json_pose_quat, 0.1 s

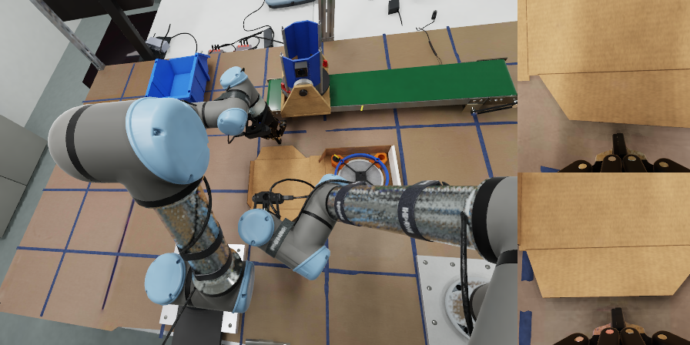R 181 149 23, 20 1 -98, 3 -100 0, 0. L 507 161 23, -13 -30 -95, -3 96 -29, 0. Camera -2 2 859, 40 24 -89, 9 -97 -22
{"right": {"position": [0.181, 0.149, 0.023], "rotation": [0.002, -0.995, -0.016, -0.102], "gripper": 0.000}, "left": {"position": [0.507, 0.161, 0.023], "rotation": [0.069, 0.007, -0.986, 0.150], "gripper": 0.000}}

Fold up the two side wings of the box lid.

{"right": {"position": [0.194, 0.149, 0.023], "rotation": [0.001, -0.995, -0.016, -0.101]}, "left": {"position": [0.495, 0.161, 0.022], "rotation": [0.070, 0.007, -0.986, 0.149]}}
